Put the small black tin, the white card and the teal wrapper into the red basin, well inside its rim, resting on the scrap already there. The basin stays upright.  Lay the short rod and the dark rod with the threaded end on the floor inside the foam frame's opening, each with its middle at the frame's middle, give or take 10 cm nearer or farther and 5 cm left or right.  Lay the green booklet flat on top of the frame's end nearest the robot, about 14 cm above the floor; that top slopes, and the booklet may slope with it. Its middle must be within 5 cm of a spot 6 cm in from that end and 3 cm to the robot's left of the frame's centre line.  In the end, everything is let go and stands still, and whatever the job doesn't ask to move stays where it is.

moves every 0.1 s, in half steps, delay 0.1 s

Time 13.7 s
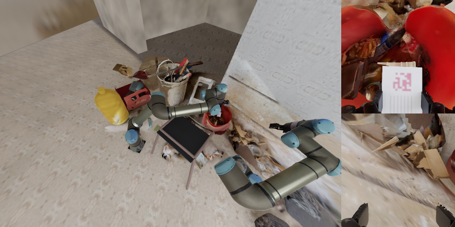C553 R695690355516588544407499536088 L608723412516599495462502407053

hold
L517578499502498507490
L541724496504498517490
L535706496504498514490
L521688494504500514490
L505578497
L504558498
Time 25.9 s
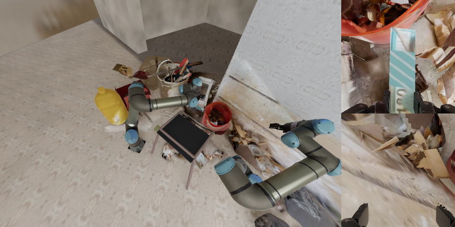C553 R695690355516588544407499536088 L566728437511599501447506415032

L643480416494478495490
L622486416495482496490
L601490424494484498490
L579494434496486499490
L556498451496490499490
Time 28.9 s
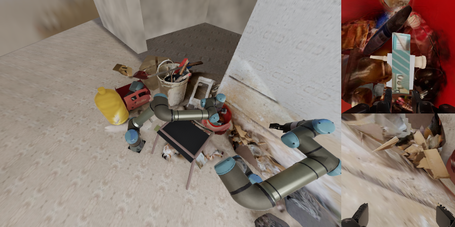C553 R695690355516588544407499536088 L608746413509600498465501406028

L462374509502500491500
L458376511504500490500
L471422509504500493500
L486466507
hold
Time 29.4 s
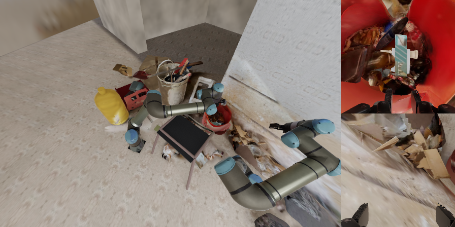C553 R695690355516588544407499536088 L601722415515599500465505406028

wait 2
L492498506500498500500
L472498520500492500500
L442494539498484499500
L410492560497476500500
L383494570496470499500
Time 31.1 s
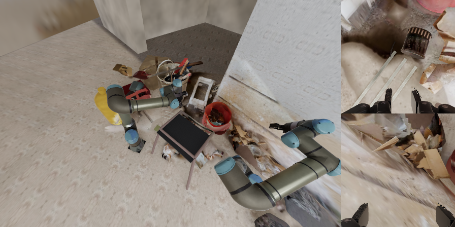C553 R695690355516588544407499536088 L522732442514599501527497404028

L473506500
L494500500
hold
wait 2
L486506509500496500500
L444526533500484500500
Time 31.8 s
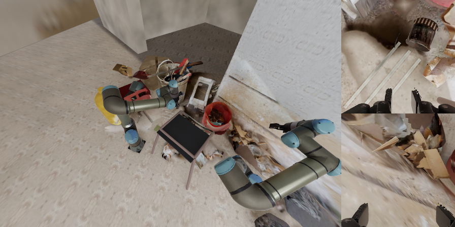C553 R695690355516588544407499536088 L516734442514599501532497405028

L382556564501466498500
L320584584503450500500
L267606583503438500500
L226622563503430500500
L313580530503452500500
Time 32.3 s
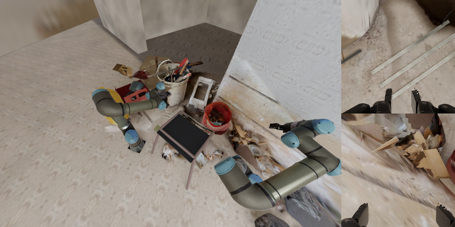C553 R695690355516588544407499536088 L481751457513599507561498421028

L306582505503450500500
L283592480503444500500
L307582477502450501500
L330572454502454501500
L331574434503452500500
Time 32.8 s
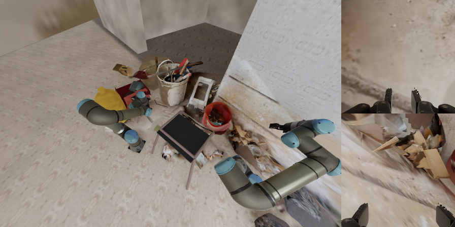C553 R695690355516588544407499536088 L434771456508599514588499452028

L293594405503440500500
L351570414503454500500
L411542440502470501500
L463518473500488500500
L491504495
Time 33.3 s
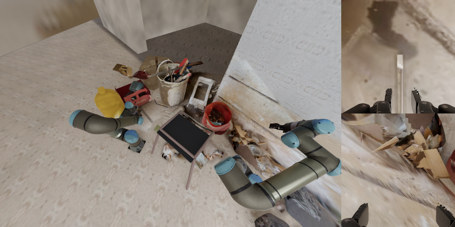C553 R695690355516588544407499536088 L401786439502598517599500485028

hold
hold
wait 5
L504510498
L508528497500498500500
L509536492
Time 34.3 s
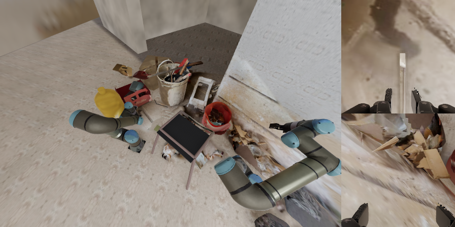C553 R695690355516588544407499536088 L402787440503598517599500485028

L504524493
L501508496
hold
hold
hold
L498502499500500500472
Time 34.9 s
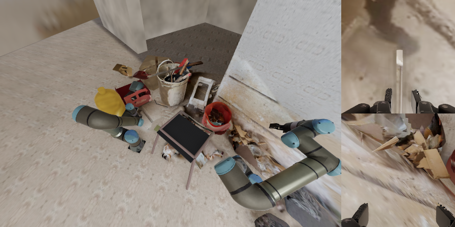C553 R695690355516588544407499536088 L403791439503599517599500485028

L498502499500500500472
L498500499500500500474
L498500499500500500490
L500500500500500500492
L500500500500500500492
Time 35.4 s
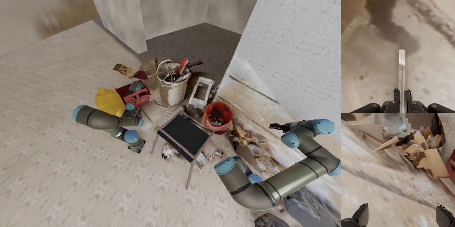C553 R695690355516588544407499536088 L402791439503599517599500485008

L500500500500500500492
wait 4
L496482507
L492466515
L503444527502498501492
L515438532502494501492
L514454523
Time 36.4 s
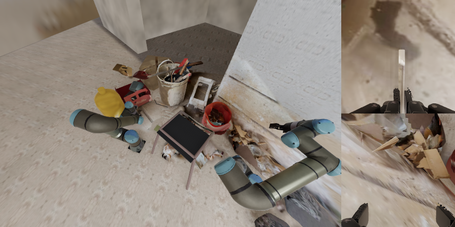C553 R695690355516588544407499536088 L402784442502599517599500486008

L506480511
hold
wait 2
L509496508
L536484532
L579468562
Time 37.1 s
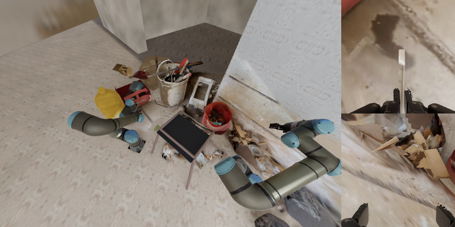C553 R695690355516588544407499536088 L405780445502598518599500488008

L626452587
L672442598
L716436600498500499492
L755434586
L784436558
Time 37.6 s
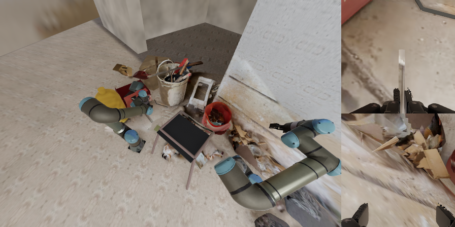C553 R695690355516588544407499536088 L446766467502598517599500488008

L801442525501498498492
L801450491
L788458460503500497492
L759466435
L718476425
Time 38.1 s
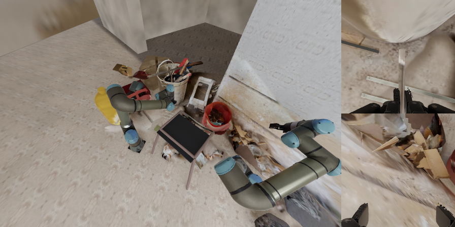C553 R695690355516588544407499536088 L507756466504598518599498488008

L664484431501498498492
L599492454
L543496479
L510500495
hold
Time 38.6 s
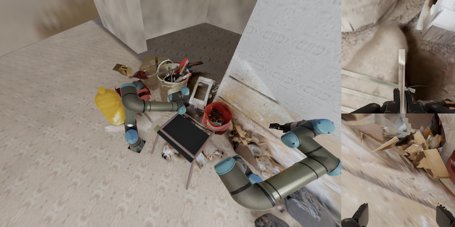C553 R695690355516588544407499536088 L535752455505598519599497489008

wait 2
L507500504
L525494517500498497492
L550486534500494494492
L576480553499490489492
L596476569501486487492
L612476585502484483492
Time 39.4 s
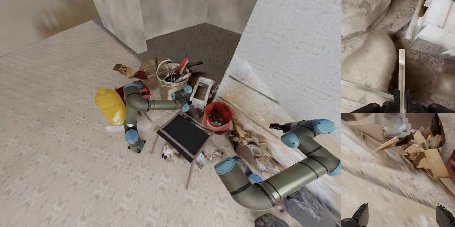C553 R695690355516588544407499536088 L545750461508598519600493493008

L622476597502482483492
L625478610502480480492
L624482617502480480492
L615488620500480479492
L607494624500480479492
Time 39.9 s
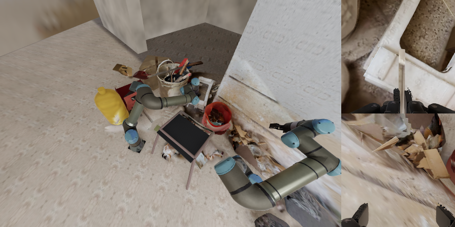C553 R695690355516588544407499536088 L573744485520595523597478507008

L594498623500480479492
L583504618502480480492
L566508609502482480492
L553510597502484483492
L539512585500486484492
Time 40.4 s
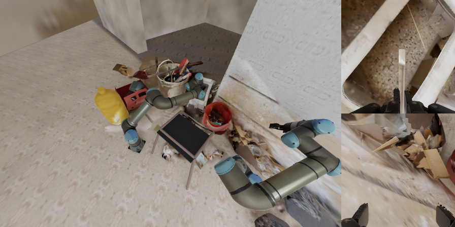C553 R695690355516588544407499536088 L595744514533590529589461522008

L528510568501488487492
L516510551501490490492
L509506532501494496492
L504504517
L500502506
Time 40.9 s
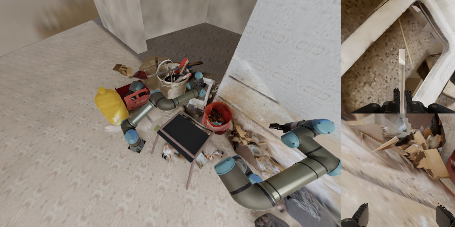C553 R695690355516588544407499536088 L599746524536588531585455528008

hold
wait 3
L512554508498502499492
L534670522498506499492
L547774528500510497492
L531704519500506500492
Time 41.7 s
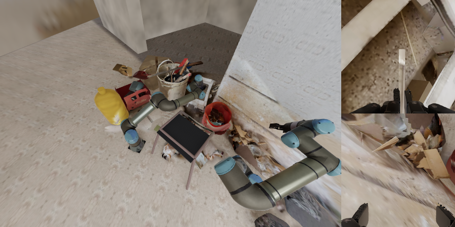C553 R695690355516588544407499536088 L604771527538588530585455526008

L516638509500504500492
L506550502
L504542501
hold
hold
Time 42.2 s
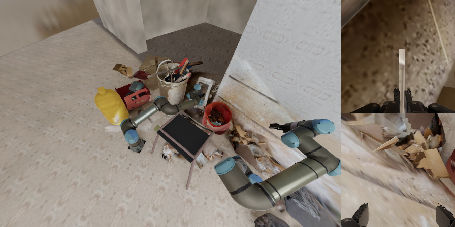C553 R695690355516588544407499536088 L606789528538588529586455524008

hold
hold
L500498500500500500514
L500496500500500500508
L497472497500500500508
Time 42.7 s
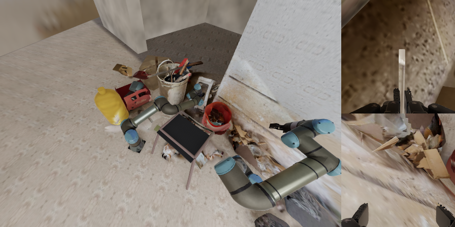C553 R695690355516588544407499536088 L606789528538588529586455524018

L496448499
L493420496501498498500
L493414496
L488402492500496500507
L488398489500496500507
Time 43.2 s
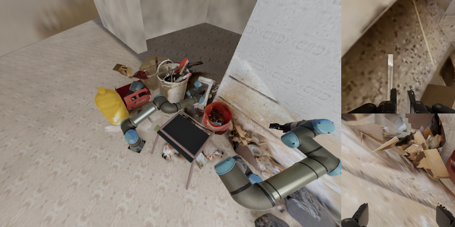C553 R695690355516588544407499536088 L604774528538588530586455525017

L482382487500496500506
L479374484
L476380482505496504500
L476390479510494506500
L480424474522494517500
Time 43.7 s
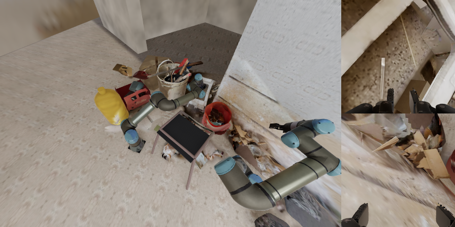C553 R695690355516588544407499536088 L599749525535588533586456527023

L483452474530494524500
L492480482524496518500
L497490492510498506500
L503494497
L503496497
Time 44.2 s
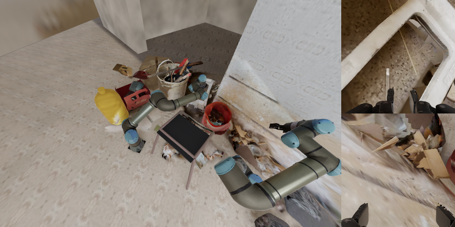C553 R695690355516588544407499536088 L597743521525586546589462524023

L501494498
L501494498
L501496498
hold
hold
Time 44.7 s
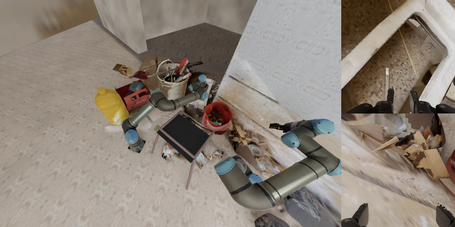C553 R695690355516588544407499536088 L597743521525585546589461524023

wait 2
L498498499
L492496493500504503500
L485492487502510507500
L474488478504516511500
L467484471504520514500
L455482463504524517500
L445480457505528518500
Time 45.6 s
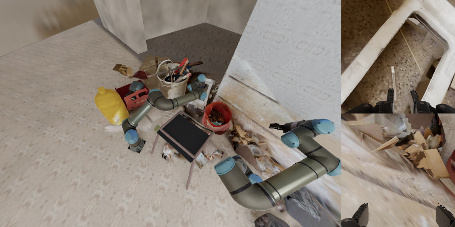C553 R695690355516588544407499536088 L592740517524586545594467514023

L433480449506532521500
L423480443507536522500
L411484438507540525500
L399490430506542527500
L388494425506544527500
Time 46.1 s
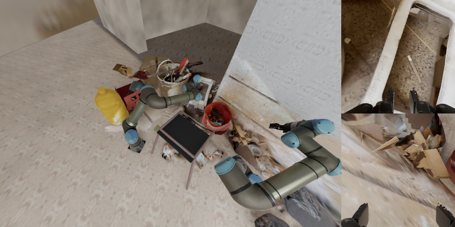C553 R695690355516588544407499536088 L572736502520588543598486482023

L377500421505544528500
L367508418506546529500
L360514414506548529500
L351522412506550529500
L346530412505550528500
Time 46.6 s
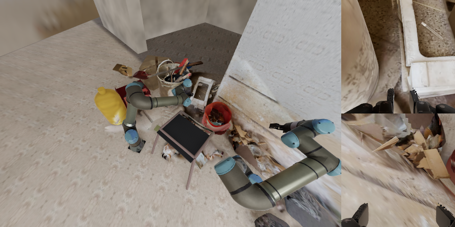C553 R695690355516588544407499536088 L545737485515590540587507451023

L344540414505548528500
L341548414503548527500
L344552416503546527500
L346556421502544525500
L352560426503542524500
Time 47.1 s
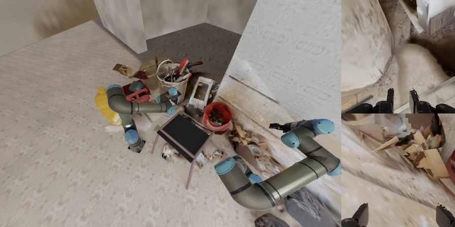C553 R695690355516588544407499536088 L506748464510592538556526421023

L358564431501540523500
L371564437503538521500
L383560445501534520500
L396556451501530517500
L411550459499524513500
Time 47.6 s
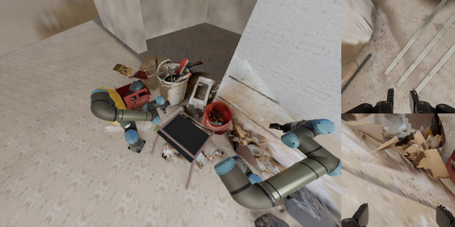C553 R695690355516588544407499536088 L479760451506593537529534410023

L428542466499520510500
L448532478501514508500
L468520488500510506500
L486510495
L496504499
